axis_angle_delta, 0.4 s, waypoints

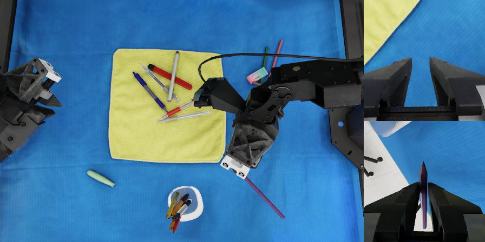R -108 -114 163, -50 17 -85, 70 -50 -51, 7. L 3 252 167, 0 -37 -93, -68 68 -27, 17. Camera -162 4 791, 22 -1 -98, 1 -100 2

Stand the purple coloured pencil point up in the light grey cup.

right position: -5.0 6.0 8.2; rotation: 0.70 -0.07 0.71 49.8; gripper: 0.0
left position: 0.0 0.0 0.0; rotation: 0.89 0.10 0.45 0.1; gripper: 1.7
